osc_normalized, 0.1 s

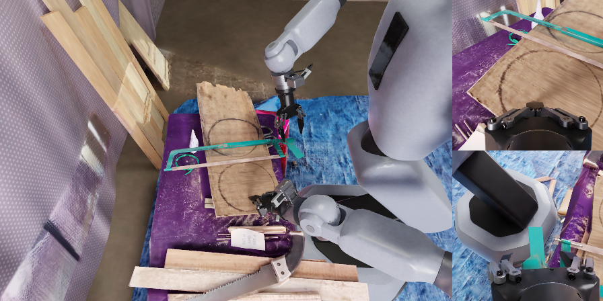R 194 -196 97, -25 41 -88, 84 54 1, 77. L 351 49 65, 52 -52 -68, -70 -71 0, 0. Camera 406 527 938, 3 -61 -79, -100 -4 0

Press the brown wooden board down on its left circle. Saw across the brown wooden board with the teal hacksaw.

[0.013, -0.029, 0.079, 0.006, 0.009, 0.002, -1.00, -0.017, 0.018, 0.103, 0.005, 0.007, 0.001, 0.09]
